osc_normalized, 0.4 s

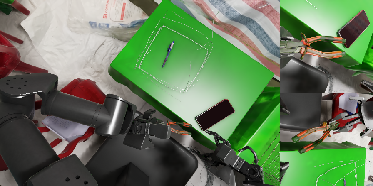R 259 -79 131, 6 68 -73, 100 -8 1, 81. L 223 95 83, 26 -54 -80, -92 -39 -4, 23. Camera 237 200 872, 9 6 -99, 51 -86 0

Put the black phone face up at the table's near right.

[0.000, 0.000, 0.000, 0.000, 0.000, 0.000, -0.53, -0.155, 0.254, -0.076, -0.025, -0.026, 0.454, 1.00]
